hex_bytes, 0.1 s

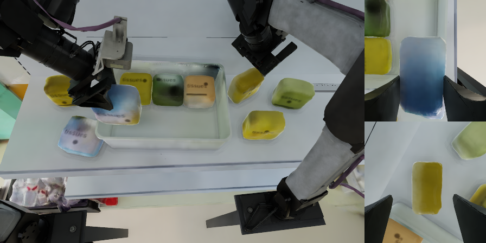R 240 459 445, 52 77 38, 56 2 -83, 86. L -136 396 270, 65 76 2, 2 1 -100, 53. Camera 618, 5 88 47, 100 -5 0

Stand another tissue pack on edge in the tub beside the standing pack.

7A681487D7E480C80D0167D080184D80080080088E
